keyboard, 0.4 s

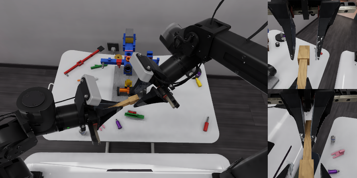R 15 416 199, -75 50 -42, -38 20 90, 33. L -30 425 180, 91 24 33, 38 -16 -91, 10. Camera 700, 3 88 48, 100 -3 0

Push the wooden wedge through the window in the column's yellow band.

R> a6 f3 s3 x1 L> x10
